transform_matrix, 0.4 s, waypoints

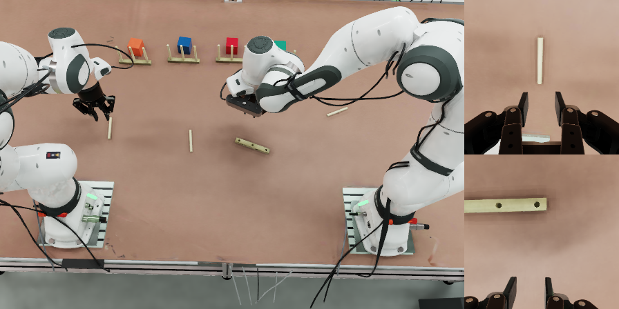R 337 -74 81, -2 1 -100, 41 91 0, 33. L 287 453 107, -19 -2 -98, 11 -99 0, 36. Camera -315 0 1169, 40 -1 -91, 2 -100 2
right matrix: -0.914 0.406 -0.017 0.337 0.406 0.914 0.012 -0.074 0.021 0.004 -1.000 0.081; gripper: 0.033
left matrix: 0.977 0.109 -0.185 0.287 0.108 -0.994 -0.017 0.453 -0.186 -0.004 -0.983 0.107; gripper: 0.036

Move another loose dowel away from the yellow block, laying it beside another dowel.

right matrix: -0.719 0.696 -0.003 0.378 0.696 0.719 0.000 -0.252 0.002 -0.002 -1.000 0.088
